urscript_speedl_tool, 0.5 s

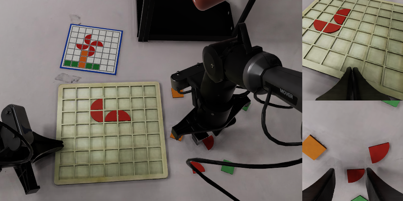R 178 676 277, 7 99 -11, 89 -1 46, 37. L -121 687 242, 77 55 32, 40 -2 -92, 0. Camera 702, 9 89 45, 100 -10 0

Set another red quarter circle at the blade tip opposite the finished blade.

speedl(in_tool([-0.013, 0.015, 0.014, 0.00, -0.04, -0.04]), a=5) # right
rq_move(158) # right
speedl(in_tool([0.000, 0.000, 0.000, 0.00, 0.00, 0.00]), a=5) # left
rq_move(255) # left
